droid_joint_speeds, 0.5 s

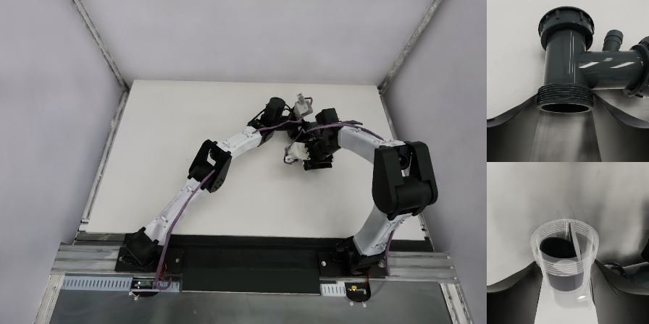R joints 11 104 65 -39 -12 -89, 353 -235 31, 15 24 -96, 96 19 20, 51. L joints -39 170 145 8 37 8, 497 -223 28, 21 -95 -23, -97 -22 4, 57. Camera -120 20 846, 49 1 -87, 2 -100 0

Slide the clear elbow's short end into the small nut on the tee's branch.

[0.00, 0.08, 0.10, -0.02, 0.02, 0.02, 0.90, 0.00, 0.00, -0.01, 0.02, -0.01, 0.00, 0.81]
